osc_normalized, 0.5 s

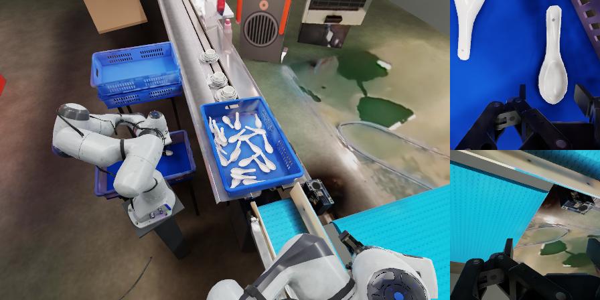R 354 -362 404, 52 0 -85, 0 100 0, 88. L 197 687 -178, -2 1 -100, 80 61 -1, 63. Camera -19 -244 1051, 35 47 -81, 80 -59 0

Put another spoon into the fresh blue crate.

[0.000, 0.000, 0.000, 0.000, 0.000, 0.000, -1.00, 0.065, 0.007, -0.025, 0.018, 0.011, -0.010, -0.55]
